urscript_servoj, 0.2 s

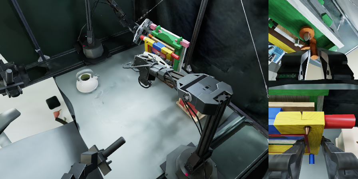R joints 0 7 13 -63 73 -76, 185 -61 228, 85 13 -52, 15 -99 0, 26. L joints 62 7 45 -117 86 12, 219 125 257, -9 -96 25, 70 12 71, 12. Camera -311 -529 794, 35 55 -76, 84 -55 -1
servoj([0.0077, 0.1232, 0.2206, -1.0967, 1.2809, -1.3226]) # right
rq_move(148) # right
servoj([1.0810, 0.1239, 0.7870, -2.0439, 1.5063, 0.2099]) # left
rq_move(205) # left

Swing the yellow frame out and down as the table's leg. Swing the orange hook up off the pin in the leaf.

servoj([0.0204, 0.1156, 0.2280, -1.1019, 1.2856, -1.3122]) # right
rq_move(255) # right
servoj([1.0810, 0.1239, 0.7871, -2.0430, 1.5068, 0.2096]) # left
rq_move(211) # left
